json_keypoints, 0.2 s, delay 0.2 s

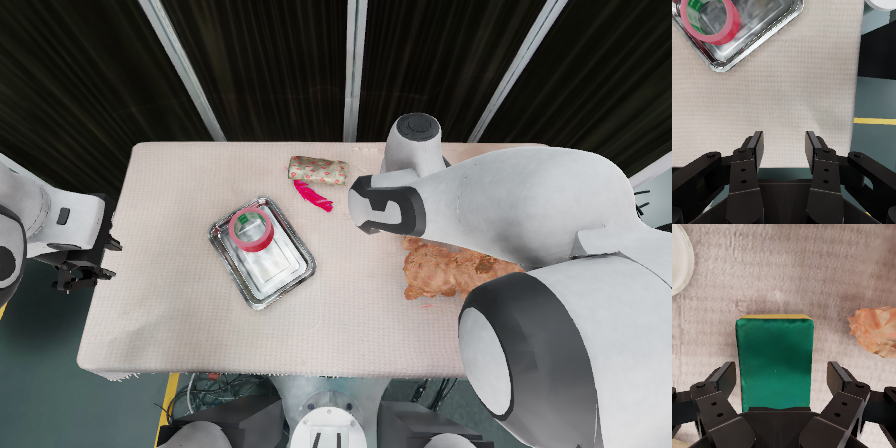R 546 -132 33, -2 0 -100, -98 -19 2, 79. L 335 365 273, 0 1 -100, -100 -2 0, 38. Camera 188 -22 846, 36 2 -93, 4 -100 -1
{"right": {"points": [548.7, -132.7, 152.7, 594.6, -122.7, 31.7, 497.6, -141.5, 33.7]}, "left": {"points": [334.9, 364.4, 392.9, 305.9, 364.6, 272.9, 363.8, 365.8, 272.8]}}

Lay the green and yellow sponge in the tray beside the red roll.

{"right": {"points": [551.9, -132.7, 151.8, 600.5, -123.8, 31.8, 503.4, -142.8, 31.9]}, "left": {"points": [334.7, 364.4, 393.0, 305.5, 364.7, 273.0, 363.8, 365.9, 273.0]}}
